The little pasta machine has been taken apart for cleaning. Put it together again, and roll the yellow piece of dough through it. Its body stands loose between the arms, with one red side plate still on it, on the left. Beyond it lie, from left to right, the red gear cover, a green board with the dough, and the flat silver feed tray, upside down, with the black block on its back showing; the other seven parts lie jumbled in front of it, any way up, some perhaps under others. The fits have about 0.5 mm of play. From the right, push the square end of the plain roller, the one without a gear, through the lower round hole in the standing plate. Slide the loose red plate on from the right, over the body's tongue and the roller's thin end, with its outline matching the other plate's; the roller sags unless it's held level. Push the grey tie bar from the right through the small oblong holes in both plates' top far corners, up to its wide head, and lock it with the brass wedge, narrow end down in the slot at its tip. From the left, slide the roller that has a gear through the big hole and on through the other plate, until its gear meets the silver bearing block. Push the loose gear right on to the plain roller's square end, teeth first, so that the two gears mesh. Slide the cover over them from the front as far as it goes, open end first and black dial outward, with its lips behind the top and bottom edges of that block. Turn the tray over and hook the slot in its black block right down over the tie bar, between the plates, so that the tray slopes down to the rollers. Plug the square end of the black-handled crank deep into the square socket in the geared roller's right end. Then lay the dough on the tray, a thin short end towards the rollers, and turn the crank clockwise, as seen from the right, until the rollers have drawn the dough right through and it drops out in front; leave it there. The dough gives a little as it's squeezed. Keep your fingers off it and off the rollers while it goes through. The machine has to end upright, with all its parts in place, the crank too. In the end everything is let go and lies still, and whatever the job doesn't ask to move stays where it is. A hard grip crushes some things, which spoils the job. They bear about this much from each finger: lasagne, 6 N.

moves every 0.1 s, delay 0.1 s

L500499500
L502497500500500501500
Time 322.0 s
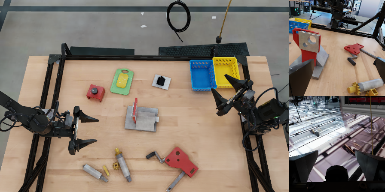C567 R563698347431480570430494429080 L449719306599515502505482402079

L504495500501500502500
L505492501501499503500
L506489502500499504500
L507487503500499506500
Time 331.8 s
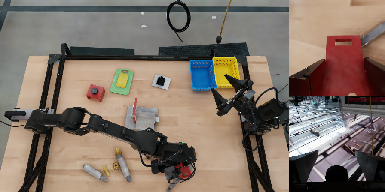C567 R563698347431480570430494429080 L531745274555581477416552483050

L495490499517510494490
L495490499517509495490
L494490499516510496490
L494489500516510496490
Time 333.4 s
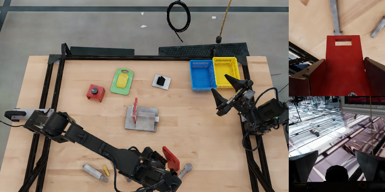C567 R563698347431480570430494429080 L519731274563576518441532574050

L496490501510505500490
L499495499503502500490
L500497500
L500498500
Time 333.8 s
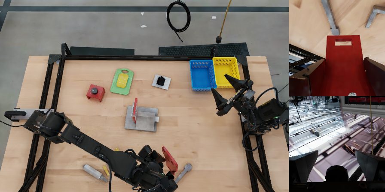C567 R563698347431480570430494429080 L517728274564574522447522582050

L501497500
L501496499
L500497499
hold
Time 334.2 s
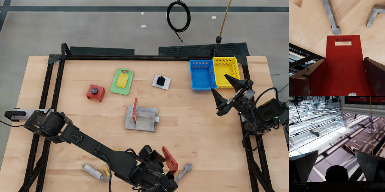C567 R563698347431480570430494429080 L518728274564573522447523582050

hold
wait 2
R498499499500499499500
R493498495501496498500
R486496488502491496500
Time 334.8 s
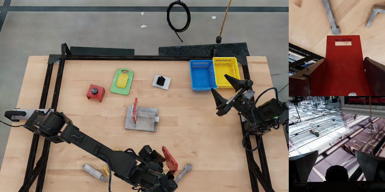C567 R562698347430481569430495429080 L517728274564573522447522582050

R479496481503487494500
R473496475504483492500
R468498470504480490500
R464501463503477488500
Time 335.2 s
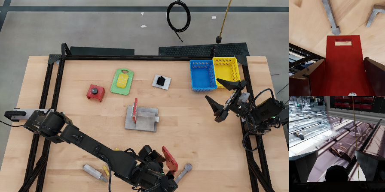C567 R554696339417485554445504416080 L517728274564573522447522582050

R462505457502474487500
R461511452500473485500
R463516448499472484500
R466521445497472483500
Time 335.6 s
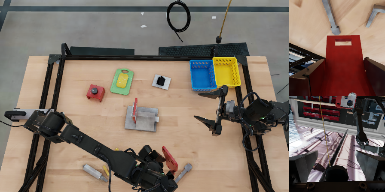C567 R539699321402502520480513403080 L517728274564573522447522582050

R470526446496472482500
R475530445495472481500
R481532447494474480500
R486531450493476481500
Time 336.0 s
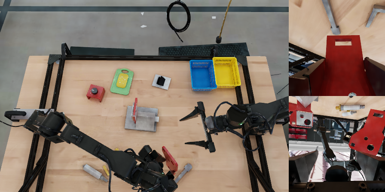C567 R527711299406529481522507403080 L517728274564573522447523582050

R491531455492479482500
R495528461492482484500
R498525467493484485500
R500521474494487488500
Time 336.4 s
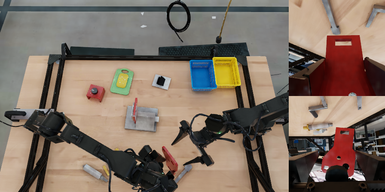C567 R524723282425547454547488412080 L517728274564573522447523582050

R500515481496491491500
R500509489498495495500
R500503495499498498500
hold
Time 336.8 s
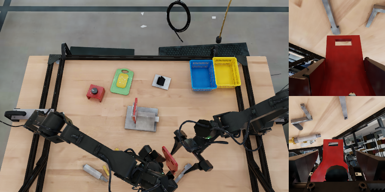C567 R524729276436552444554479419080 L517728274564573522447523582050

hold
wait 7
R497502500
R493504500
R492503499501501501500
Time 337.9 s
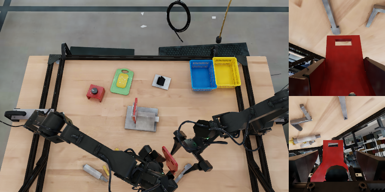C567 R524729276436552443554478419080 L517728274564573522447523582050

R493503499
R494503498
R495503498
R496502497
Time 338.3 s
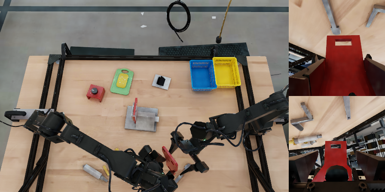C567 R521731275435552445553479418080 L517728274564573522447523582050

R496502497
R496503498
R497502498
R497501499
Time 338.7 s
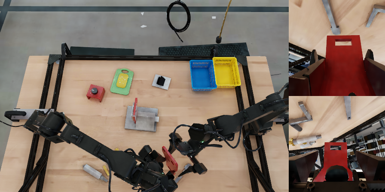C567 R520732274435552444554479418080 L517728274564573522447523582050

R497501498
R498501498
R498501498
R498502499
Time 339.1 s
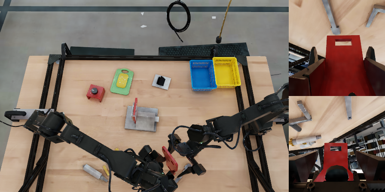C567 R519732273435552444554479418080 L517728274564573522447523582050

R497502499
R497502499
R497501498
R498501498
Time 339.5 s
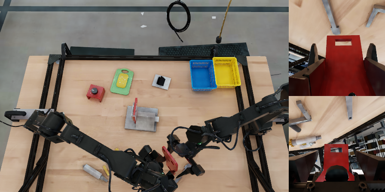C567 R518733273435552445554479418080 L517728274564573522447523582050

R498501498
R498501498
R498501499
hold
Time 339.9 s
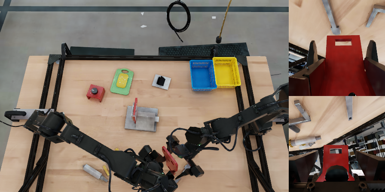C567 R517734272435552445554479418080 L517728274564573522447523582050

hold
hold
hold
R499500500500500500460
R499500500500500500460
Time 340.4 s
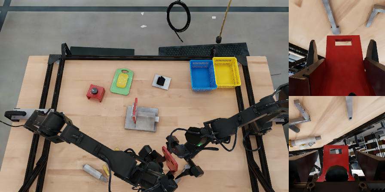C567 R517734272435552445554479418074 L517728274564573522447523582050

R500500500500500500460
R501500499500500500460
R500500500500500500460
R500500500500500500460
